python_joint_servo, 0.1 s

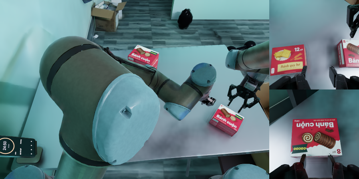R joints -104 -117 -113 -63 101 25, 403 -484 73, -33 28 -90, 64 77 0, 48. L joints -137 -122 -105 -20 94 -187, 395 -283 149, 33 -25 -91, -61 -79 0, 48. Camera -111 8 884, 61 -1 -79, 0 -100 0
right.servo_j([-1.808, -2.035, -1.976, -1.104, 1.754, 0.437])
right.gripper.move(0.048)
left.servo_j([-2.383, -2.124, -1.825, -0.351, 1.640, -3.269])
left.gripper.move(0.048)

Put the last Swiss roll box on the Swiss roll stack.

right.gripper.move(0.049)
left.servo_j([-2.559, -2.294, -1.707, -0.306, 1.699, -3.390])
